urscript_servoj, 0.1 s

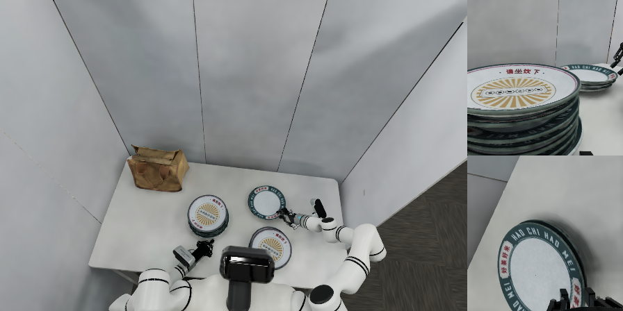R joints 52 69 -177 -73 -167 8 346, 436 -183 72, 43 46 -78, -58 -51 -63, 25. L joints 14 -108 134 56 -1 41 -13, 286 136 36, 76 -55 -35, -59 -81 0, 0. Camera -94 24 1387, 54 3 -84, 8 -100 2
servoj([0.9094, 1.2084, -3.0951, -1.2662, -2.9166, 0.1427, 6.0363]) # right
rq_move(151) # right
servoj([0.2418, -1.8886, 2.3438, 0.9702, -0.0120, 0.7231, -0.2336]) # left
rq_move(255) # left

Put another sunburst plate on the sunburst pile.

servoj([0.8876, 1.1545, -3.0881, -1.3122, -2.9552, 0.1293, 6.0425]) # right
rq_move(147) # right
